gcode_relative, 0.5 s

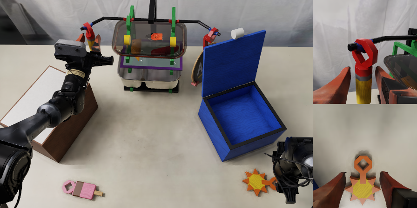R 191 -380 63, -3 -17 -99, -100 9 1, 57. L 546 174 254, 99 -13 0, -13 -99 0, 39. Camera -20 -20 849, 50 0 -86, 1 -100 0

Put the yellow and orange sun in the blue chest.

T1 G91 G1 X-5.3 Y-4.3 Z-33.3 A0.4 B0.0 C0.1 S57.5
T2 G91 G1 X-39.6 Y6.9 Z-1.2 A0.2 B0.2 C0.4 S39.6
